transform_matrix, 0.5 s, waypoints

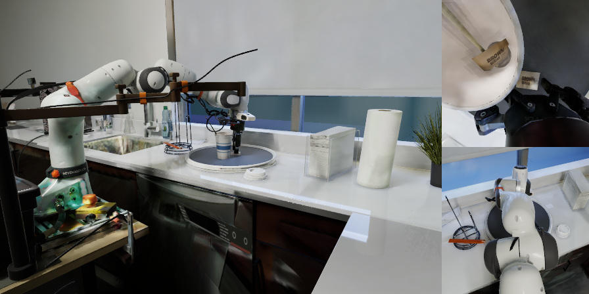R 739 -186 34, -8 4 -100, 73 69 -3, 79. Camera -407 -1067 395, 74 63 -23, 65 -76 -2
matrix: -0.683 0.726 -0.083 0.739 0.725 0.687 0.043 -0.186 0.088 -0.031 -0.996 0.034; gripper: 0.079

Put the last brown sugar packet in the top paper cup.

matrix: -0.701 0.712 -0.052 0.748 0.710 0.703 0.052 -0.189 0.073 -0.001 -0.997 0.029; gripper: 0.074
